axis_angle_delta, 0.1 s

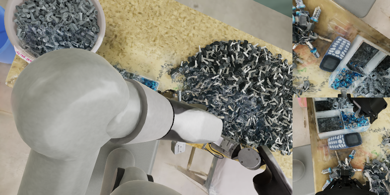R 291 -108 88, 21 63 -75, 97 -22 8, 0. L 360 32 109, 26 25 -93, -51 86 8, 11. Camera 265 189 804, 10 -17 -98, 30 -93 19

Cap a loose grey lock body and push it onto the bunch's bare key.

right position: 0.0 0.0 0.0; rotation: -0.34 -0.47 -0.81 0.1
left position: -0.6 -0.9 -0.4; rotation: 0.52 0.05 -0.85 9.1; gripper: 0.0
